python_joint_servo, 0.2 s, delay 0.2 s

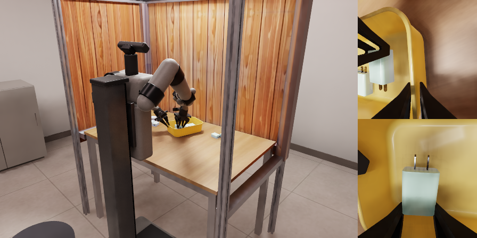R joints -43 -14 -54 -57 -15 70 -60, 471 114 58, -9 17 -98, 93 -34 -14, 34. L joints 1 61 -11 -113 -21 -23 -54, 430 187 61, 23 -56 -80, -79 36 -49, 10. Camera -803 -944 719, 72 60 -34, 64 -77 0
right.servo_j([-0.751, -0.252, -0.938, -0.989, -0.267, 1.213, -1.047])
right.gripper.move(0.034)
left.servo_j([0.020, 1.064, -0.187, -1.973, -0.358, -0.396, -0.949])
left.gripper.move(0.010)

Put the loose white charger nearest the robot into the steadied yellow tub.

right.servo_j([-0.708, -0.301, -0.900, -0.890, -0.313, 1.138, -1.015])
right.gripper.move(0.000)
left.gripper.move(0.006)
